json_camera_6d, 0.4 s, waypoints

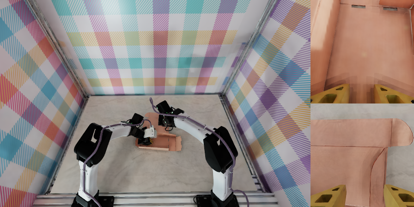R 64 118 884, -7 20 98, 99 9 5, 39. L -25 239 903, 66 49 57, -2 77 -64, 24. Camera 860, -1 -64 -77
{"right": {"position": [0.064, 0.118, 0.884], "rotation": [0.077, -0.975, 0.209, 0.995, 0.090, 0.052], "gripper": 0.039}, "left": {"position": [-0.025, 0.239, 0.903], "rotation": [0.750, -0.413, -0.518, -0.016, 0.770, -0.637], "gripper": 0.024}}

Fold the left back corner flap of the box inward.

{"right": {"position": [0.084, 0.146, 0.894], "rotation": [0.106, -0.842, 0.529, 0.991, 0.136, 0.018], "gripper": 0.040}, "left": {"position": [-0.029, 0.249, 0.906], "rotation": [0.767, -0.414, -0.491, -0.014, 0.753, -0.658], "gripper": 0.024}}
